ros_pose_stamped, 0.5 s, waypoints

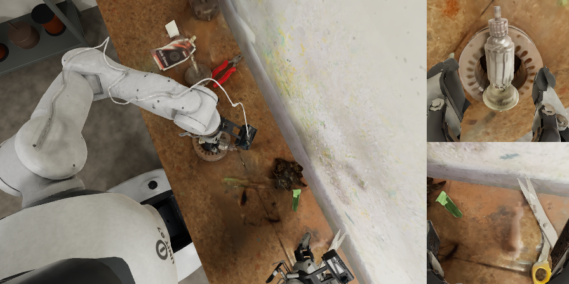R 462 -243 166, 82 11 -55, 14 -99 0, 120. L 348 187 125, 19 -21 -96, -75 -66 -1, 70. Camera 259 57 909, 8 17 -98, 90 -44 0
right_pose: {position: {x: 0.4622, y: -0.2428, z: 0.1664}, orientation: {x: -0.879, y: -0.063, z: -0.471, w: 0.031}}
right_gripper: {position: 0.1202}
left_pose: {position: {x: 0.3481, y: 0.1868, z: 0.1255}, orientation: {x: 0.901, y: -0.410, z: 0.132, w: 0.057}}
left_gripper: {position: 0.0702}

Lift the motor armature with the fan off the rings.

left_pose: {position: {x: 0.3421, y: 0.1895, z: 0.0757}, orientation: {x: 0.904, y: -0.402, z: 0.134, w: 0.060}}
left_gripper: {position: 0.0697}
